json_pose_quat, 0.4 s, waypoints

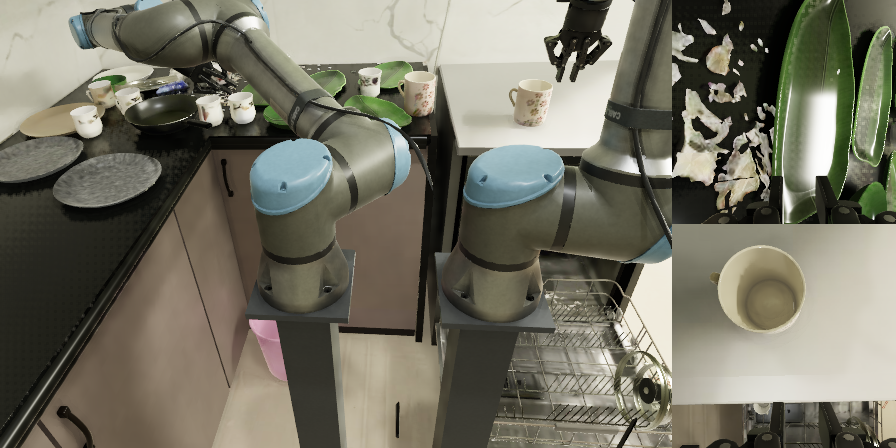R 538 -377 994, 17 1 -99, 0 -100 -1, 26. L 755 488 893, 22 -74 -64, 12 -63 77, 24. Camera -561 9 1393, 79 11 -60, 11 -99 -5
{"right": {"position": [0.538, -0.377, 0.994], "rotation": [0.004, -0.996, -0.001, -0.086], "gripper": 0.026}, "left": {"position": [0.755, 0.488, 0.893], "rotation": [0.419, 0.899, 0.102, 0.077], "gripper": 0.024}}

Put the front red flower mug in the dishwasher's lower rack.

{"right": {"position": [0.612, -0.383, 0.989], "rotation": [-0.001, -0.996, -0.001, -0.088]}, "left": {"position": [0.755, 0.489, 0.893], "rotation": [0.419, 0.899, 0.102, 0.076]}}
